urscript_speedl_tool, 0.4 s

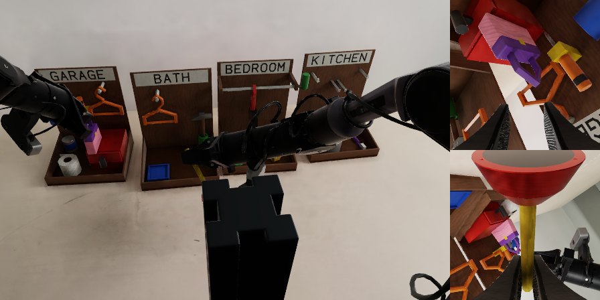R -64 421 467, -91 38 18, -37 -53 -76, 8. L -300 398 580, 17 72 68, -69 -41 60, 28. Camera 579, 0 65 76, 100 0 0

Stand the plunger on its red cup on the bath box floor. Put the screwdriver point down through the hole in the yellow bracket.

speedl(in_tool([0.000, 0.000, 0.000, 0.00, 0.00, 0.00]), a=5) # right
rq_move(255) # right
speedl(in_tool([-0.047, -0.109, -0.030, -0.20, -0.04, 1.07]), a=5) # left
rq_move(183) # left
